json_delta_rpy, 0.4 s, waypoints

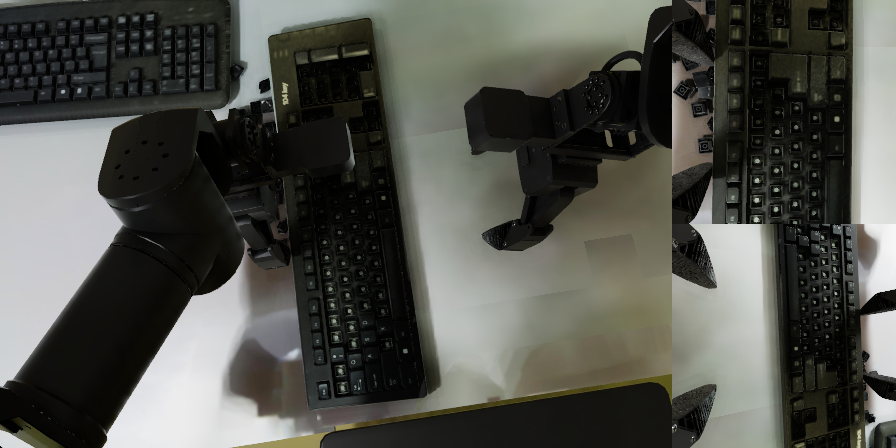R 407 33 54, 4 44 -90, 100 -8 0, 92. L 439 256 4, 0 -19 -98, -100 3 0, 92. Camera 180 175 865, 26 2 -96, -15 -99 -7

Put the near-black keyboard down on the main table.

{"right": {"position": {"x": -6.6, "y": -26.7, "z": 13.1}, "rotation": {"roll": 0.2, "pitch": 0.1, "yaw": 0.1}}, "left": {"position": {"x": -3.4, "y": -29.0, "z": 2.6}, "rotation": {"roll": -1.0, "pitch": 0.1, "yaw": 1.7}}}
